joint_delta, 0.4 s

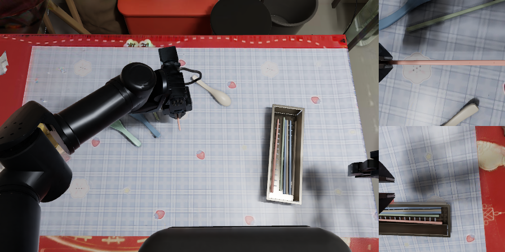R joints -42 -92 69 -111 48 -51 28, 265 -371 181, 4 26 -97, 14 96 26, 15. L joints -52 19 -74 -63 136 36 71, 448 70 73, 0 0 -100, 18 -98 0, 5. Camera 156 33 908, 29 0 -96, 1 -100 0

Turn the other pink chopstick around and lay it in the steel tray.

R509504514467478581491519 L485504496506520593470495
